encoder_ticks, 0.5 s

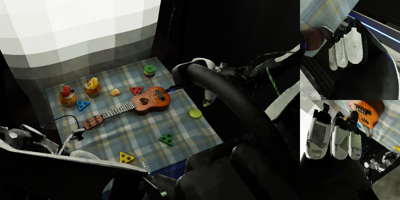R joints -55 -37 46 4 43 -73, 399 -218 72, 2 41 -91, -86 -46 -22, 93, tips 37 135 71, 40 13 87, 26 79 3, 39 82 -12, 57 74 -22. L joints 53 -51 71 102 -87 54, 254 221 11, 1 0 -100, -72 -70 -1, 28, tips 24 -99 80, 24 -49 85, 19 -76 14, 35 -75 4, 52 -75 -7. Camera -245 248 857, 62 -29 -73, -42 -91 0
1427,1622,2571,2099,2533,1221,93,37,135,71,40,13,87,26,79,3,39,82,-12,57,74,-22,2653,1466,2855,3213,1053,2663,28,24,-99,80,24,-49,85,19,-76,14,35,-75,4,52,-75,-7

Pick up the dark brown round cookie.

1427,1622,2571,2099,2533,1221,93,37,135,71,40,13,87,26,79,3,39,82,-12,57,74,-22,2662,1473,2850,3212,1054,2672,26,23,-99,80,24,-49,85,19,-76,14,35,-75,4,52,-75,-7
